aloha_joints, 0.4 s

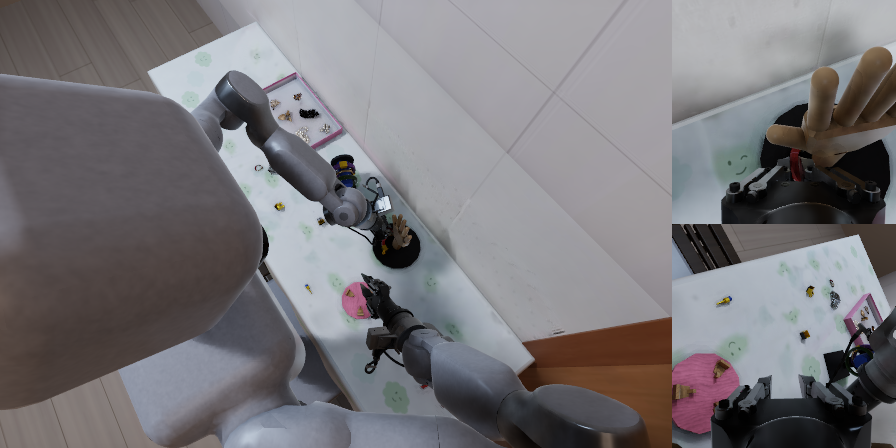R joints 43 55 -135 116 -2 5 24, 295 -25 143, 8 76 -65, 46 55 70, 29. L joints 4 -52 71 -97 -97 18 -42, 482 67 25, 47 -21 -86, -40 -92 0, 9. Camera 107 -174 1105, 21 31 -93, 83 -56 0
[0.067, -0.904, 1.234, -1.692, -1.699, 0.317, -0.731, 0.11, 0.742, 0.959, -2.362, 2.017, -0.037, 0.091, 0.422, 0.33]

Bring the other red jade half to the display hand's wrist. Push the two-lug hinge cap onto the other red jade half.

[0.067, -0.904, 1.234, -1.692, -1.699, 0.317, -0.731, 0.28, 0.742, 0.959, -2.362, 2.017, -0.037, 0.091, 0.422, 0.33]
